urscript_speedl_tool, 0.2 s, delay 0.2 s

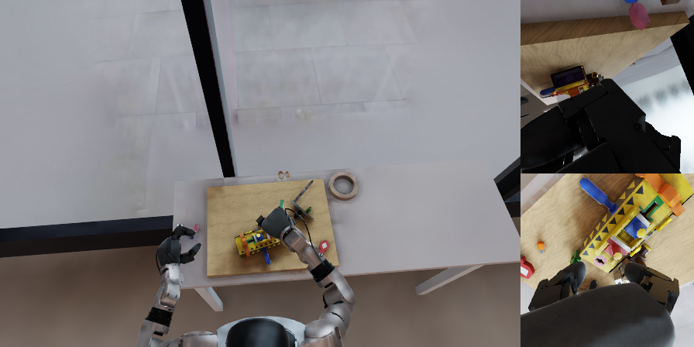R 23 1053 389, 4 98 20, -86 -7 51, 46, tips -13 48 128, -14 102 126, -47 34 57. L -229 1038 353, 77 37 51, -40 -33 85, 27, tips 25 60 120, 29 95 125, 51 33 44. Camera 1173, -2 87 49, 100 2 0

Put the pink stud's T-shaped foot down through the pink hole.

speedl(in_tool([-0.034, -0.065, -0.023, -0.35, 0.36, 0.47]), a=5) # right
rq_move(95) # right
set_thumb([-0.001, -0.005, 0.000]) # right
set_index([0.000, 0.000, 0.000]) # right
set_middle([0.000, 0.000, 0.000]) # right
speedl(in_tool([0.047, 0.012, 0.022, -0.50, 0.20, -0.48]), a=5) # left
rq_move(192) # left
set_thumb([0.000, 0.000, 0.000]) # left
set_index([0.000, 0.000, 0.000]) # left
set_middle([0.000, 0.000, 0.000]) # left
